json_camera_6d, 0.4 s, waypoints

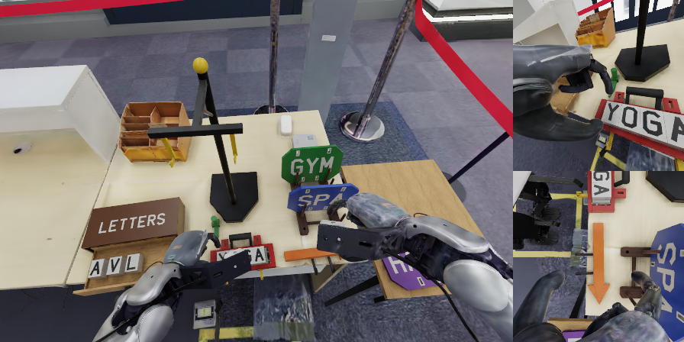R 171 126 478, -29 57 77, -10 -82 56, 76, tips 72 60 133, 64 161 132, 38 110 68, 21 117 74, -1 120 70. L -98 213 567, 39 49 78, 13 81 -57, 48, tips 54 -87 138, 44 -152 138, 17 -115 74, -1 -124 83, -22 -128 77. Camera 638, -3 -58 -82
{"right": {"position": [0.171, 0.126, 0.478], "rotation": [-0.953, -0.084, -0.292, -0.100, -0.820, 0.564], "gripper": 0.076, "thumb": [0.072, 0.060, 0.133], "index": [0.064, 0.161, 0.132], "middle": [0.038, 0.110, 0.068], "ring": [0.021, 0.117, 0.074], "little": [-0.001, 0.120, 0.070]}, "left": {"position": [-0.098, 0.213, 0.567], "rotation": [0.912, -0.326, -0.250, 0.132, 0.809, -0.572], "gripper": 0.048, "thumb": [0.054, -0.087, 0.138], "index": [0.044, -0.152, 0.138], "middle": [0.017, -0.115, 0.074], "ring": [-0.001, -0.124, 0.083], "little": [-0.022, -0.128, 0.077]}}

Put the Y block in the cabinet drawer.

{"right": {"position": [0.170, 0.126, 0.478], "rotation": [-0.953, -0.085, -0.292, -0.100, -0.820, 0.564], "gripper": 0.078, "thumb": [0.072, 0.061, 0.133], "index": [0.064, 0.162, 0.132], "middle": [0.038, 0.110, 0.068], "ring": [0.021, 0.117, 0.074], "little": [-0.001, 0.120, 0.070]}, "left": {"position": [-0.086, 0.213, 0.570], "rotation": [0.907, -0.333, -0.260, 0.133, 0.809, -0.573], "gripper": 0.052, "thumb": [0.054, -0.088, 0.138], "index": [0.044, -0.152, 0.138], "middle": [0.017, -0.115, 0.074], "ring": [-0.001, -0.124, 0.083], "little": [-0.022, -0.128, 0.077]}}
